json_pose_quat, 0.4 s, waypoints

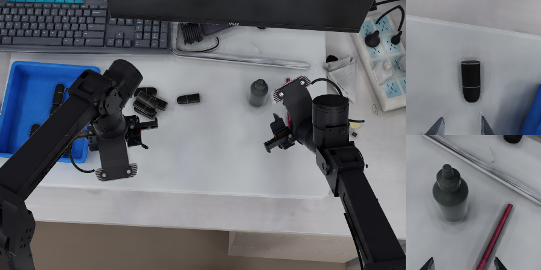R 429 -169 83, 63 37 -69, 57 -82 7, 46. L 329 165 69, -6 -4 -100, -24 97 -2, 29. Camera -1 -39 1110, 33 3 -94, 10 -99 0
{"right": {"position": [0.429, -0.169, 0.083], "rotation": [0.086, -0.872, -0.288, -0.387], "gripper": 0.046}, "left": {"position": [0.329, 0.165, 0.069], "rotation": [0.031, 0.119, -0.992, 0.015], "gripper": 0.029}}

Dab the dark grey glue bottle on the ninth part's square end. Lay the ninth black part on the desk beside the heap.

{"right": {"position": [0.436, -0.152, 0.084], "rotation": [0.122, -0.843, -0.260, -0.454], "gripper": 0.056}, "left": {"position": [0.324, 0.168, 0.066], "rotation": [0.041, 0.114, -0.993, 0.006]}}
